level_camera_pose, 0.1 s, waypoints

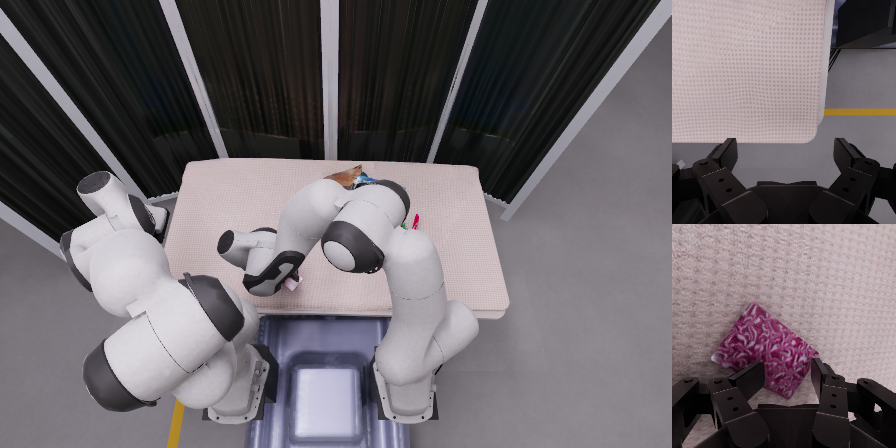R -153 1183 473, 43 90 4, 90 -43 1, 44. L -510 967 472, 0 100 -1, 1 -1 -100, 85. Camera 1204, 0 86 50, 100 -1 0
R462796368543590504590457501044 L373742368500600499501499400085

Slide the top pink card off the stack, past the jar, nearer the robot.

R442801368542591500591458499044 L372742368500600500501500400085
